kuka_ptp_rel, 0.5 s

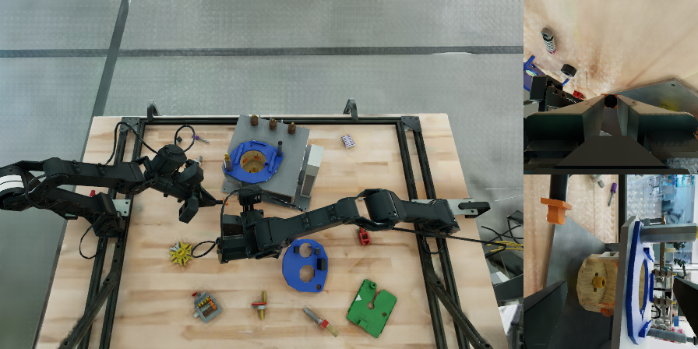R joints 11 144 118 -50 67 -10, 63 72 108, 88 27 -38, 39 1 92, 79. L joints 30 72 18 8 30 -3, 62 172 66, -14 -78 -61, 91 15 -40, 12. Camera -310 19 1023, 43 1 -90, 0 -100 -1

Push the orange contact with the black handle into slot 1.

R: GRIP(79.4)
L: PTP_REL {A1 4.27, A2 8.89, A3 -3.17, A4 25.85, A5 -12.66, A6 11.18}
L: GRIP(0.0)
